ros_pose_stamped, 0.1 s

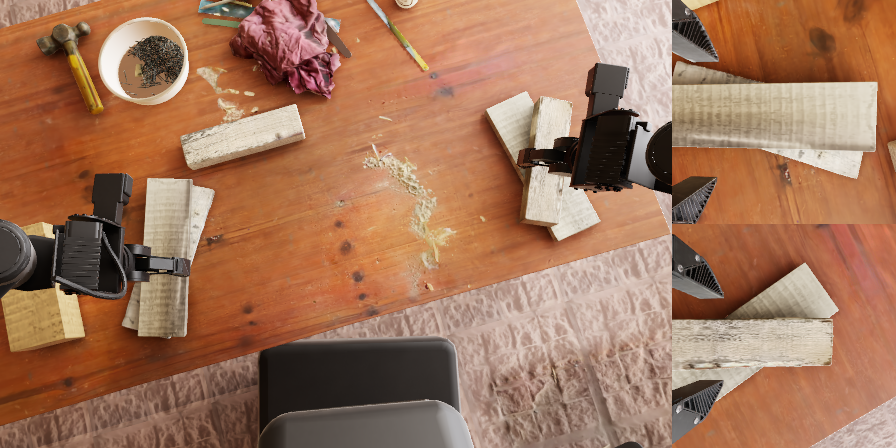R 459 -340 77, 21 -4 -98, -18 -98 0, 84. L 277 351 79, 0 0 -100, 1 -100 0, 108. Camera 207 0 945, 17 4 -98, 1 -100 -4
right_pose: {position: {x: 0.4586, y: -0.3395, z: 0.0775}, orientation: {x: 0.990, y: -0.091, z: 0.105, w: 0.009}}
right_gripper: {position: 0.0844}
left_pose: {position: {x: 0.2767, y: 0.3506, z: 0.0786}, orientation: {x: -1.000, y: -0.007, z: -0.001, w: 0.002}}
left_gripper: {position: 0.1080}

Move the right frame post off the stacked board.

right_pose: {position: {x: 0.4753, y: -0.3434, z: 0.0634}, orientation: {x: 0.990, y: -0.091, z: 0.105, w: 0.012}}
right_gripper: {position: 0.0832}
left_pose: {position: {x: 0.2767, y: 0.3508, z: 0.0786}, orientation: {x: -1.000, y: -0.007, z: -0.001, w: 0.002}}
